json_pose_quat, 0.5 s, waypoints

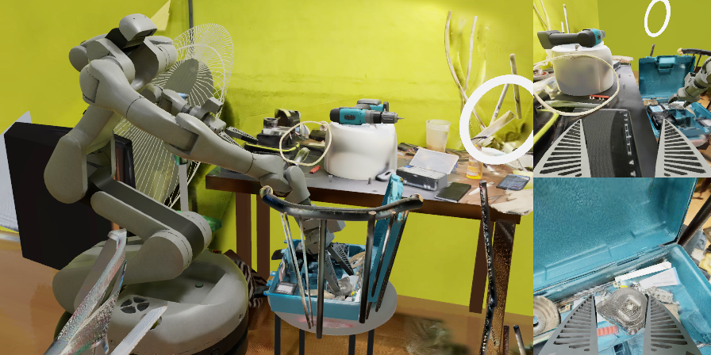R 702 -74 47, 52 -3 -85, -20 -98 -9, 84. L 274 266 313, 92 2 -40, 2 -100 1, 119. Camera 1015 -1608 932, -32 88 -34, 94 34 0
{"right": {"position": [0.702, -0.074, 0.047], "rotation": [0.016, -0.956, 0.109, -0.271], "gripper": 0.084}, "left": {"position": [0.274, 0.266, 0.313], "rotation": [0.001, -0.837, -0.013, -0.547], "gripper": 0.119}}

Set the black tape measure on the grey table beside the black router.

{"right": {"position": [0.698, -0.074, 0.034], "rotation": [0.014, -0.957, 0.105, -0.268], "gripper": 0.085}}
